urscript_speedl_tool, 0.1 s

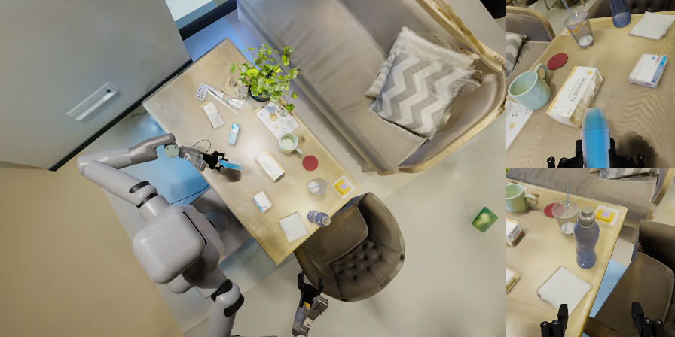R 253 1060 -314, 37 59 72, 89 1 -46, 70. L -130 1191 184, 88 45 -18, -34 33 -88, 26. Camera 1366, 1 99 13, 100 -1 0

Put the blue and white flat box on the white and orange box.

speedl(in_tool([0.000, 0.000, 0.000, 0.00, 0.00, 0.00]), a=5) # right
rq_move(0) # right
speedl(in_tool([0.080, -0.074, 0.042, -0.15, -0.07, -0.70]), a=5) # left
rq_move(183) # left
